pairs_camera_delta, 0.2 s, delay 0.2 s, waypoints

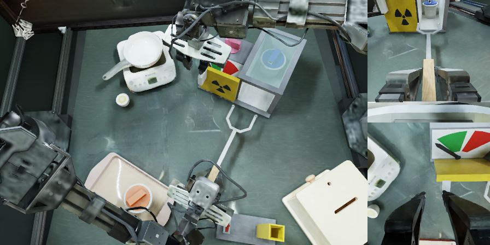R 30 -137 688, 7 27 96, 89 42 -18, 22. L 75 126 675, 45 -59 67, 88 42 -21, 18. Camera 732, -7 -36 -93

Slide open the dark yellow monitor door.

R: position x=-1 y=-8 z=-23 rotation rx=+0.0 ry=+0.2 rz=+0.1 grip=-1 | L: position x=+0 y=+0 z=+0 rotation rx=-0.3 ry=+0.1 rz=-0.2 grip=-14
